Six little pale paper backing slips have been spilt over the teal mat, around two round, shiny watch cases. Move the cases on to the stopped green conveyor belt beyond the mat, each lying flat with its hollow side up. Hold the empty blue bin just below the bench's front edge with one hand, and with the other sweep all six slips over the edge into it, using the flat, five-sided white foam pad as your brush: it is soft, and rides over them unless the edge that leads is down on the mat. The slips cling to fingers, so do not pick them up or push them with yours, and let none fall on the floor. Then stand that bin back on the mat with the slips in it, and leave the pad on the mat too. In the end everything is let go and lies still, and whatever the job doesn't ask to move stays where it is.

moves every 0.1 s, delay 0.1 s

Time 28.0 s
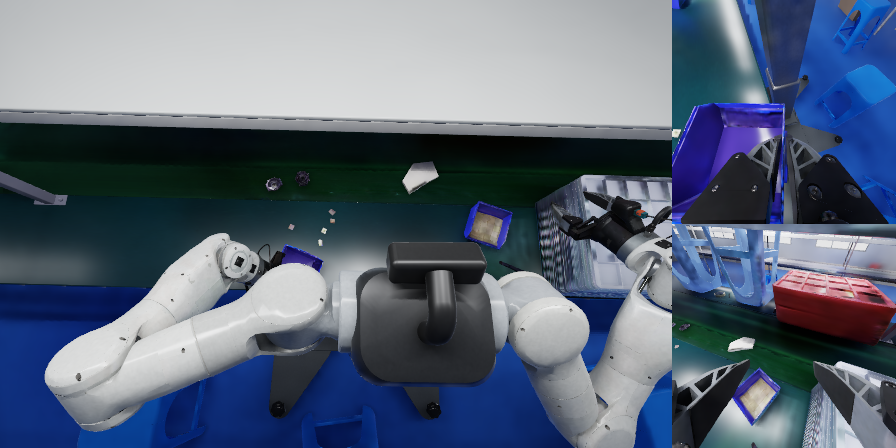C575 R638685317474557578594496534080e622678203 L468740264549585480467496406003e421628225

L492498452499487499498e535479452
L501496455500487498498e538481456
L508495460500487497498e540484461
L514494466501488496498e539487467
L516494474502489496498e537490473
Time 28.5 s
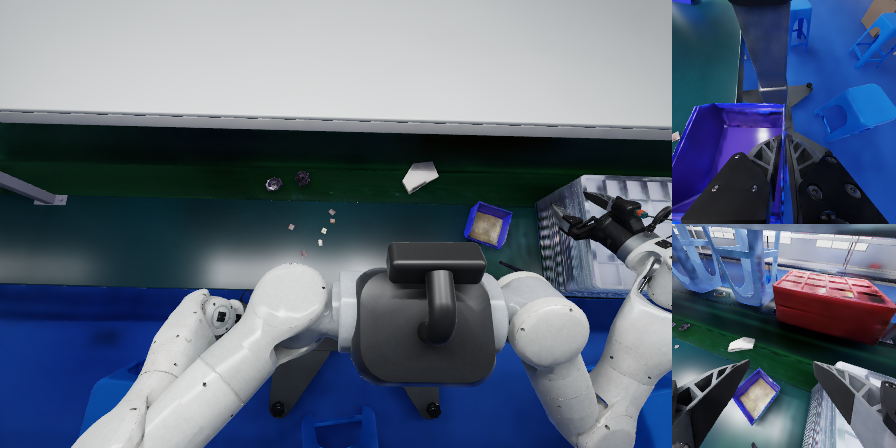C575 R638685317474557578594496534080e622678203 L468738242555583491488498401003e438619204

L516495481502491497498e532493479
L514497488501493498498e524496486
L509498494501496498498e514498492
L504499498e505499497
hold
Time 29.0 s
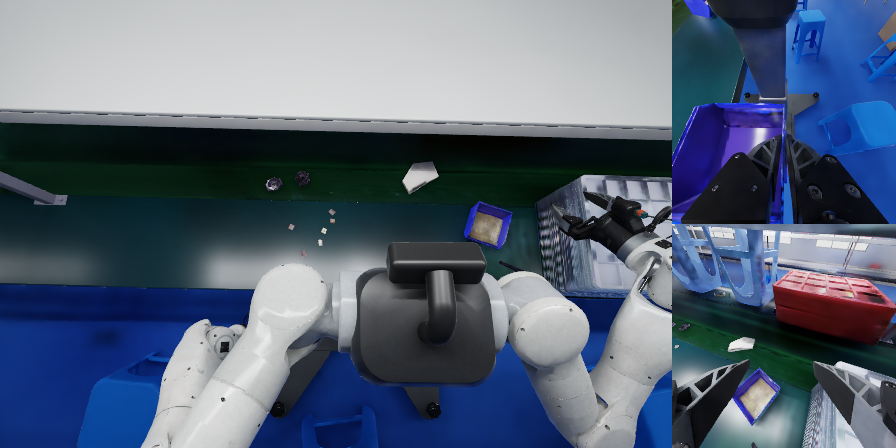C575 R638685317474557578594496534080e622678203 L474736236559581499497500400003e449617196

hold
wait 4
L500505500e499504499
L501518501500497500498e494517496
L503535502501496499498e489534495
L507548502501497498498e485547496
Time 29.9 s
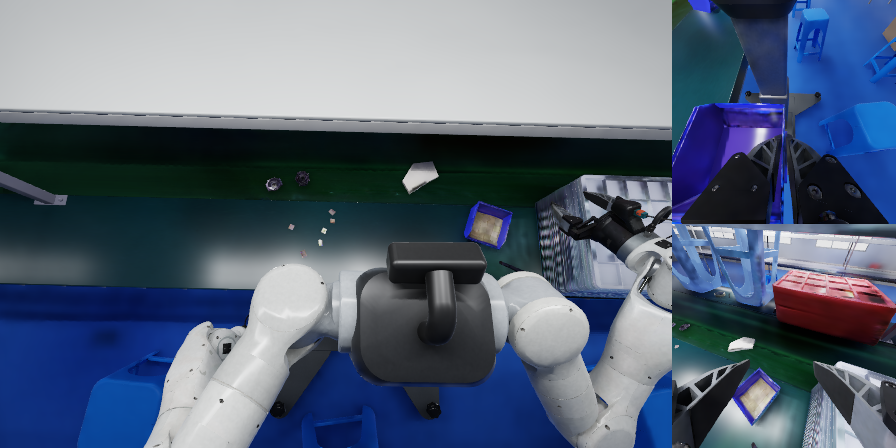C575 R638685317474557578594496534080e622678203 L474743236559581501501500400003e447624196

L510555503e483554500
L512556503e484554505
L511552502500503500498e485549509
L508542501499504501498e488539511
L505525503e492524508
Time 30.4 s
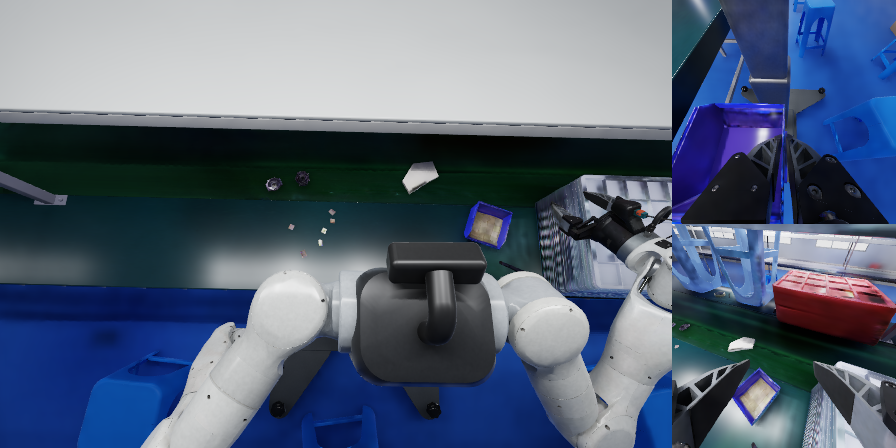C575 R638685317474557578594496534080e622678203 L478770236559581499499500400003e441645197

L502510502e497510504
L500503501
hold
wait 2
L509501506500501500498e500505500
L531502519e503516501
